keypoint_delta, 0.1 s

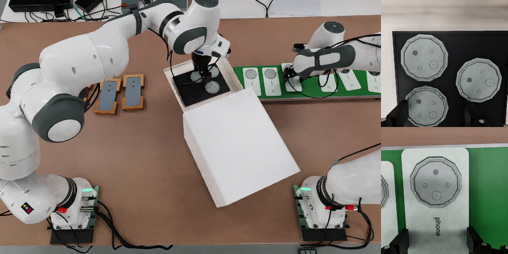R 485 981 604, -2 100 1, 100 2 2, 73. L 26 806 521, -2 100 -5, 37 -4 -93, 72. Camera 1047, -2 94 35, 100 2 0

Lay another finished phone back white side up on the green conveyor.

R504504493515502498495498497 L492502507496504511497498501
